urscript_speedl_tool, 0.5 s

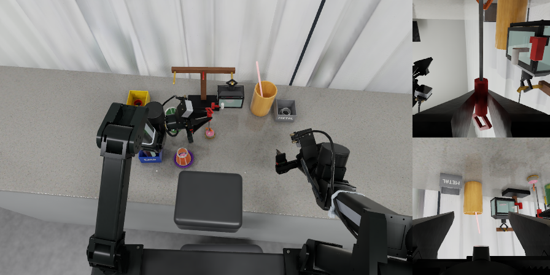R 264 745 335, -22 62 76, -96 -1 -27, 83. L 10 773 469, 98 0 20, -20 0 98, 15. Camera 920, 0 89 45, 100 0 0

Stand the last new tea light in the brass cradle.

speedl(in_tool([0.001, -0.018, -0.023, 0.09, 0.04, 0.05]), a=5) # right
rq_move(0) # right
speedl(in_tool([0.000, 0.000, 0.000, 0.00, 0.00, 0.00]), a=5) # left
rq_move(255) # left
